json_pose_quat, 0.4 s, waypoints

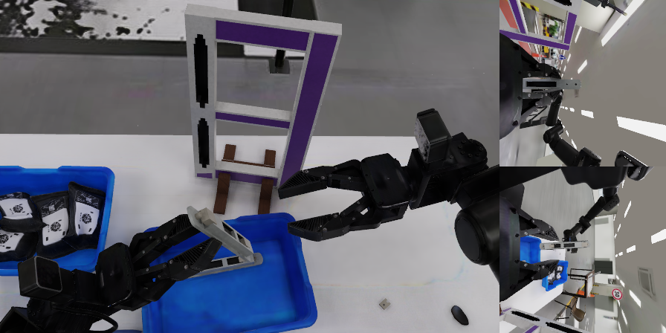R 444 -94 368, -15 97 -18, 99 15 -1, 50. L 404 19 375, 23 -83 51, -96 -27 0, 27. Camera 147 8 918, 55 -8 -83, -4 -100 6
{"right": {"position": [0.444, -0.094, 0.368], "rotation": [0.486, -0.505, -0.580, -0.414], "gripper": 0.050}, "left": {"position": [0.404, 0.019, 0.375], "rotation": [0.525, 0.397, -0.300, 0.691], "gripper": 0.027}}

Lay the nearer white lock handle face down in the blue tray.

{"right": {"position": [0.429, -0.065, 0.352], "rotation": [0.512, -0.465, -0.608, -0.390]}, "left": {"position": [0.404, 0.019, 0.376], "rotation": [0.525, 0.398, -0.299, 0.690], "gripper": 0.000}}
